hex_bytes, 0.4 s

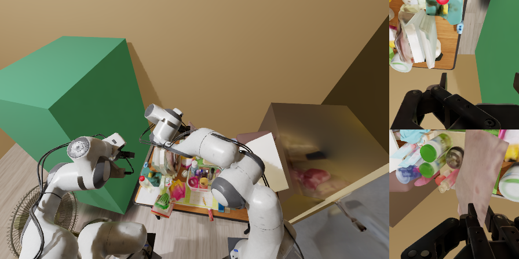R -29 811 674, 51 82 26, -86 48 17, 16. L -352 741 466, 1 88 47, -100 0 2, 88. Camera 1123, 1 75 66, 100 -2 0

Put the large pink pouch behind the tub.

875964A197E09369D4FFE800800800800800800000
